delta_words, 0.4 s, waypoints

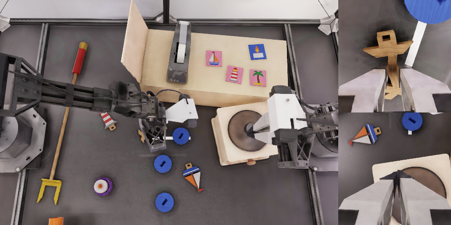R 196 547 125, -56 83 1, -1 -1 100, 0. L -39 778 186, -2 100 -2, 23 -1 -97, 8. Camera 795, 1 95 30, 100 -1 0

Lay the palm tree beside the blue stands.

R left 2 up 3 near 2 tipaway 0 L right 1 up 2 away 1 tipaway 0 open 24
